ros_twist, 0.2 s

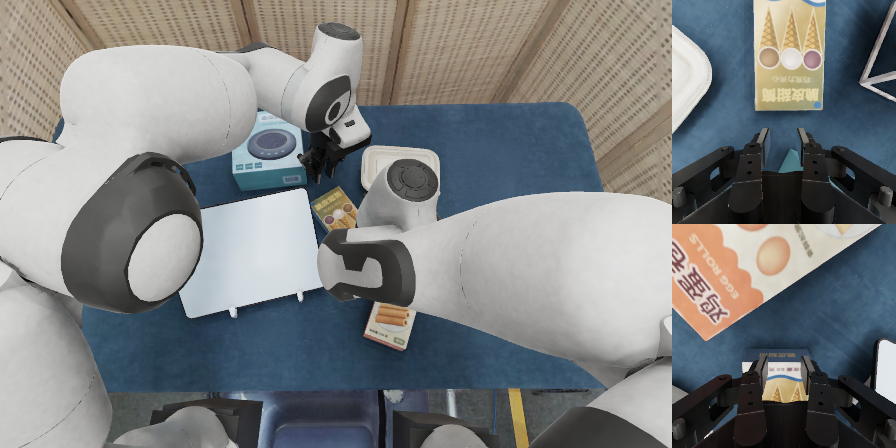R 409 -60 69, 7 13 -99, -65 76 6, 34. L 569 37 78, -22 9 -97, -61 76 21, 28. Camera 137 -19 826, 38 2 -92, 6 -100 0

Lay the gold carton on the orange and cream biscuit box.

right_twist: {linear: {x: -0.003, y: 0.000, z: -0.006}, angular: {x: -0.03, y: 0.01, z: -0.03}}
right_gripper: {position: 0.034}
left_twist: {linear: {x: 0.001, y: -0.001, z: 0.003}, angular: {x: 0.00, y: 0.00, z: 0.00}}
left_gripper: {position: 0.028}
